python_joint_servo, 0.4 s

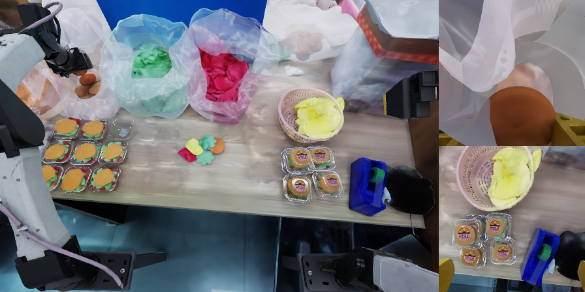R joints -12 77 97 -84 -5 -12, 274 -351 310, 44 0 -90, 3 -100 1, 94. L joints 15 144 131 -39 -6 -9, 607 496 97, 56 27 -78, 44 -90 0, 47. Camera 53 -3 569, 46 0 -89, 1 -100 1
right.servo_j([-0.205, 1.346, 1.693, -1.470, -0.088, -0.212])
right.gripper.move(0.094)
left.servo_j([0.263, 2.519, 2.290, -0.679, -0.112, -0.153])
left.gripper.move(0.047)

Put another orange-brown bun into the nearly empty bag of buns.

left.servo_j([0.276, 2.563, 2.303, -0.680, -0.100, -0.135])
left.gripper.move(0.062)
